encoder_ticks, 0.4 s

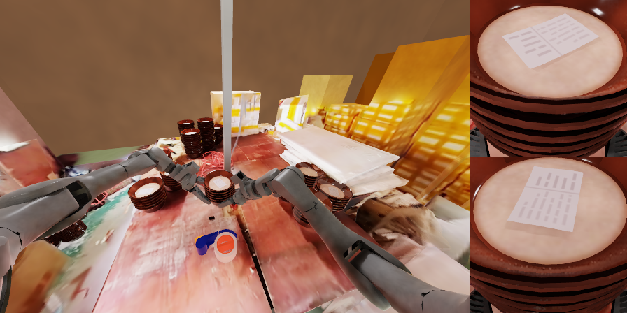R joints -29 -22 -32 -120 17 -79 21, 540 58 87, 43 53 -73, 78 -62 0, 120. L joints -5 53 64 -68 -28 4 -72, 571 157 92, 4 -69 -72, -100 -6 0, 120. Base. Camera 43 23 643, 86 -1 -51, 0 -100 0
1719,1800,1682,678,2242,1151,2283,120,1989,2651,2775,1269,1732,2091,1231,120,0,0,2048

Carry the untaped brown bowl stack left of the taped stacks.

1719,1800,1682,678,2242,1151,2283,119,1989,2651,2775,1269,1732,2091,1231,119,0,2,2023
